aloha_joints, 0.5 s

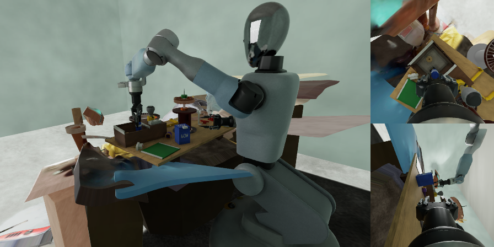R joints -147 -23 63 132 -15 -19 49, 375 -36 705, 67 74 3, 11 -13 99, 47. L joints 113 66 -67 -64 145 34 -72, 599 246 710, 1 0 -100, 58 -81 1, 30. Camera -327 901 1052, 63 -72 -29, -75 -66 -1
[1.965, 1.144, -1.162, -1.110, 2.537, 0.601, -1.259, 0.29, -2.557, -0.403, 1.101, 2.311, -0.262, -0.337, 0.862, 0.45]

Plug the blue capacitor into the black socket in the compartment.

[1.987, 1.146, -1.155, -1.117, 2.553, 0.587, -1.236, 0.00, -2.557, -0.403, 1.101, 2.311, -0.262, -0.337, 0.862, 0.45]
